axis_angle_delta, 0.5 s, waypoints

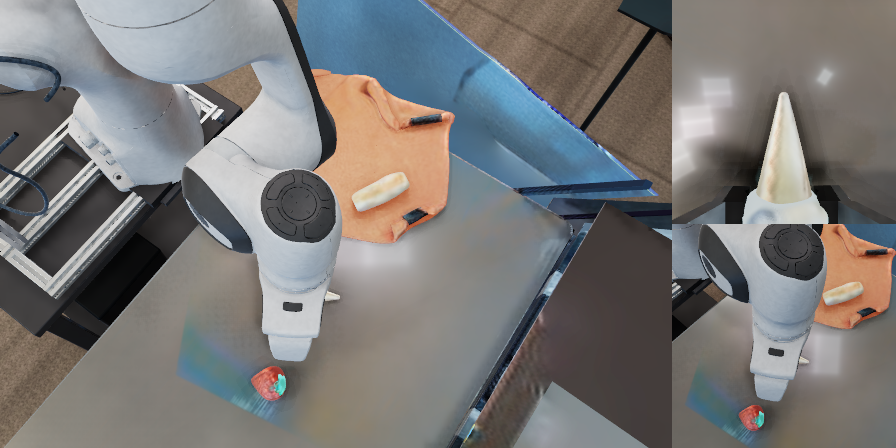R 327 -74 22, -6 -4 -100, 53 -85 0, 35. Camera 502 -226 795, -22 31 -92, 81 58 0

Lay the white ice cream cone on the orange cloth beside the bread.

position: -1.5 4.0 5.1; rotation: -0.31 -0.92 -0.25 0.1; gripper: 0.0
